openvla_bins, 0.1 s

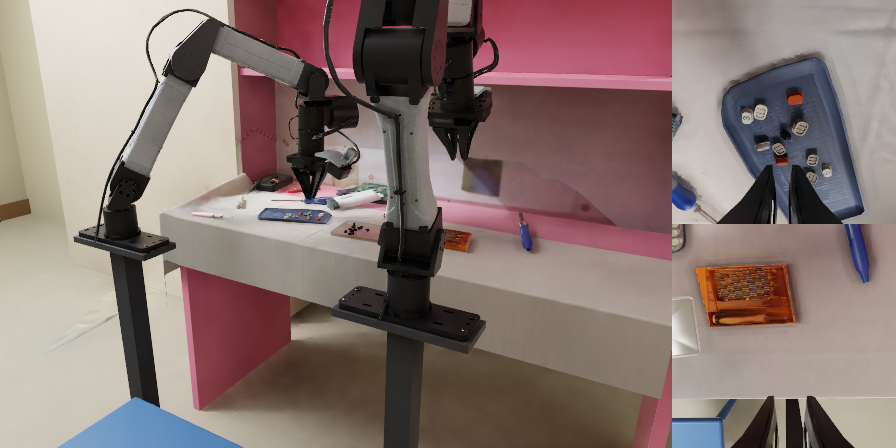R 214 -125 937, 17 81 56, 86 15 -49, 18. L -56 -70 1207, -2 94 33, -52 27 -81, 11. Camera 373, 0 -95 -31

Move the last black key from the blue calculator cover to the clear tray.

128 128 128 128 128 128 43 128 132 129 126 130 128 26
